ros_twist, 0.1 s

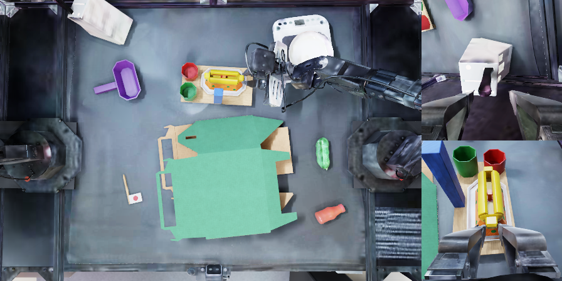R 200 -84 67, 10 70 -70, 99 -13 0, 14. L 367 396 163, 3 -58 -81, 25 79 -56, 41. Camera 2 4 852, 4 1 -100, 0 -100 -1

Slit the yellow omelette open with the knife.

right_twist: {linear: {x: 0.000, y: 0.000, z: 0.000}, angular: {x: 0.00, y: 0.00, z: 0.00}}
right_gripper: {position: 0.005}
left_twist: {linear: {x: -0.002, y: -0.007, z: -0.018}, angular: {x: 0.00, y: 0.00, z: 0.00}}
left_gripper: {position: 0.040}
